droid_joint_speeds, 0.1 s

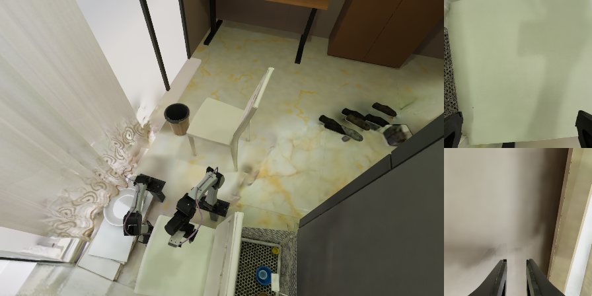R joints 19 176 73 5 27 16, 268 -241 23, 3 -47 -88, 8 -88 47, 15. L joints -16 76 91 -79 -7 -13, 279 195 641, 46 0 -89, -1 -100 -1, 90. Camera 376 445 1812, -49 -17 -85, -32 95 0

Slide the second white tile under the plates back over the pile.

[0.15, 0.09, -0.21, 0.15, 0.06, 0.20, 0.82, 0.00, 0.00, 0.00, 0.00, 0.00, 0.00, 0.00]
